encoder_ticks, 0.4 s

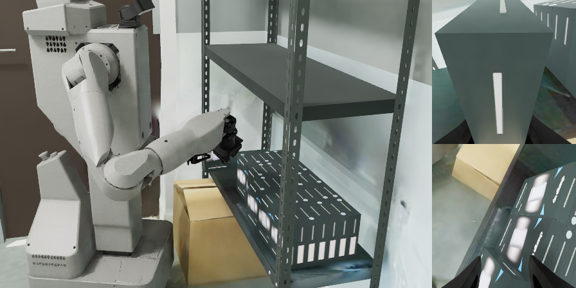R joints -34 -49 48 117 15 -1 74, 461 -62 234, 2 52 -86, 63 66 41, 44. L joints -47 3 -2 -123 -7 -3 -19, 337 272 118, 95 27 -15, 24 -95 -19, 37. Camera 599 -1686 889, -11 93 -34, 99 11 0
1663,1493,2596,3382,2218,2036,2888,44,1517,2082,2029,652,1965,2018,1833,37

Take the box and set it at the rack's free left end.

1692,1472,2573,3367,2231,2011,2828,44,1686,2025,2096,729,2036,2100,1709,22
